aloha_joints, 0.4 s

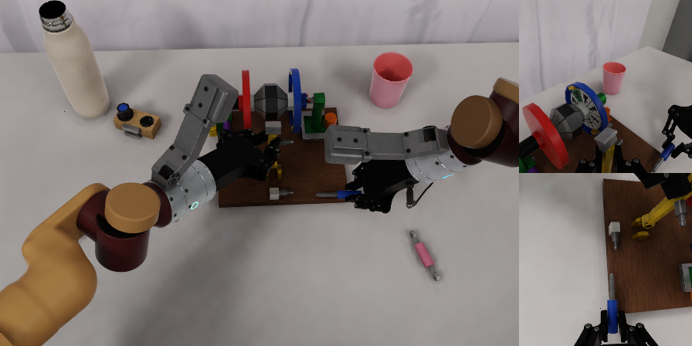R joints 82 31 -102 -59 36 10 48, 562 -121 42, 18 46 -87, 98 -7 17, 11. L joints -56 35 73 -76 -65 10 -8, 616 -1 115, 63 -68 -37, -72 -69 4, 13. Camera 172 42 774, 51 -3 -86, -6 -100 0
[-0.977, 0.617, 1.273, -1.323, -1.133, 0.172, -0.138, 0.19, 1.424, 0.542, -1.774, -1.038, 0.634, 0.173, 0.834, 0.16]

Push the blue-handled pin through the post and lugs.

[-0.977, 0.617, 1.273, -1.323, -1.133, 0.172, -0.138, 0.00, 1.388, 0.383, -1.764, -0.774, 0.614, 0.020, 0.850, 0.00]
